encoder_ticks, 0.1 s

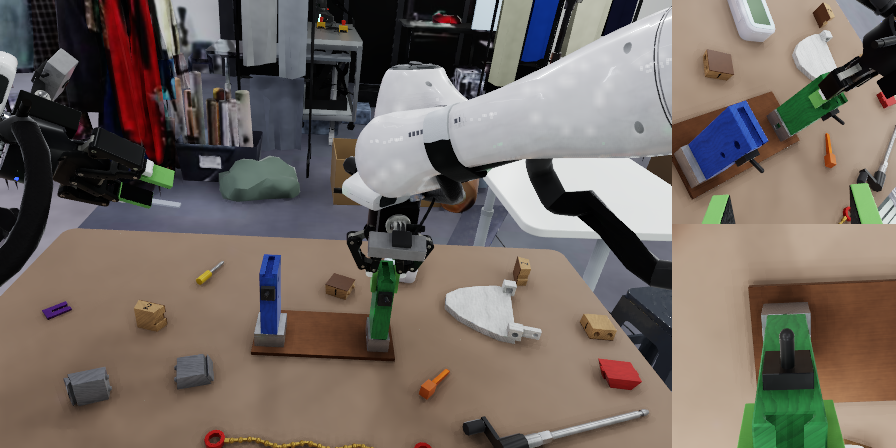R joints 27 9 4 -110 0 121 -145, 513 -94 134, 0 0 -100, 2 100 0, 29. L joints -29 -43 20 -152 -54 140 41, 437 229 321, 40 -78 -48, -43 -62 66, 60. Camera -115 16 593, 87 -3 -49, -1 -100 6
2361,2151,2090,798,2045,3419,394,29,1716,1555,2274,324,1428,3641,2512,60

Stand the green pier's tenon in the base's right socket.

2360,2152,2090,797,2045,3421,388,44,1716,1555,2274,324,1428,3641,2512,60
